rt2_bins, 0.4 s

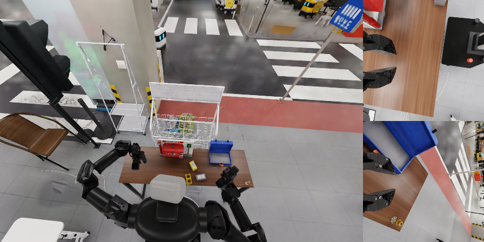R 375 -486 184, 56 -58 -59, -75 -66 -7, 35. L 395 287 196, 0 0 -100, -13 99 0, 27. Camera -45 -56 1357, 62 2 -79, 5 -100 1

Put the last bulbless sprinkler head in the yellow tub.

0 82 60 98 139 151 96 166 128 128 128 128 128 128 182
